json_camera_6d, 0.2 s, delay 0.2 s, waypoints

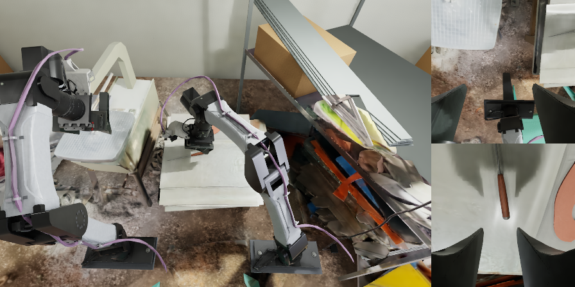R -42 14 859, -25 53 81, -10 -84 53, 43. L -344 -41 641, 0 8 100, 100 -1 0, 87. Camera 811, 1 -53 -85
{"right": {"position": [-0.042, 0.014, 0.859], "rotation": [-0.963, -0.055, -0.265, -0.097, -0.844, 0.527], "gripper": 0.043}, "left": {"position": [-0.344, -0.041, 0.641], "rotation": [-0.006, -0.997, 0.077, 1.000, -0.005, 0.004], "gripper": 0.087}}

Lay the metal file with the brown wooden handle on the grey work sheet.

{"right": {"position": [-0.055, 0.016, 0.867], "rotation": [-0.931, 0.069, -0.358, -0.260, -0.815, 0.518], "gripper": 0.042}, "left": {"position": [-0.345, -0.041, 0.641], "rotation": [-0.005, -0.997, 0.077, 1.000, -0.005, 0.004], "gripper": 0.087}}
